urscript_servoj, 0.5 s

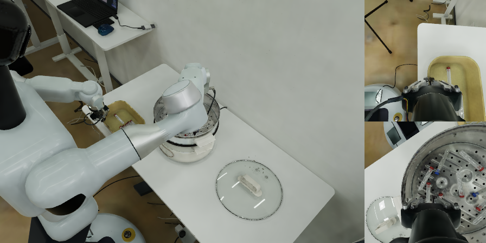R joints 38 81 -98 61 20 15 -68, 565 -72 164, -6 -8 -99, 53 85 -10, 21. L joints 54 -32 6 -115 -127 -43 -83, 336 350 47, 15 25 -96, 99 -2 15, 4. Camera 6 -626 1153, 43 49 -76, 75 -67 0
servoj([0.6622, 1.4152, -1.7182, 1.0576, 0.3468, 0.2578, -1.1852]) # right
rq_move(195) # right
servoj([0.9414, -0.5548, 0.1056, -1.9995, -2.2217, -0.7466, -1.4493]) # left
rq_move(245) # left

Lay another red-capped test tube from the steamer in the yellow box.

servoj([0.6200, 1.4055, -1.6795, 1.0462, 0.2935, 0.2512, -1.1905]) # right
rq_move(216) # right
rq_move(255) # left
